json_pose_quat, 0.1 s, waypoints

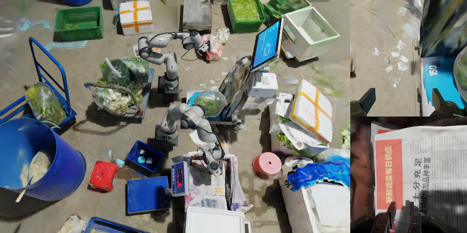R 380 -647 311, 6 19 -98, -5 -98 -19, 25. L 345 359 656, 43 2 -90, -2 -100 -3, 88. Camera 50 -1195 2413, 0 45 -89, 100 2 1
{"right": {"position": [0.380, -0.647, 0.311], "rotation": [0.096, -0.995, 0.028, -0.026], "gripper": 0.025}, "left": {"position": [0.345, 0.359, 0.656], "rotation": [0.012, -0.975, 0.015, -0.222], "gripper": 0.088}}

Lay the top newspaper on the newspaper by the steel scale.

{"right": {"position": [0.370, -0.610, 0.319], "rotation": [0.091, -0.995, 0.039, -0.011], "gripper": 0.027}}
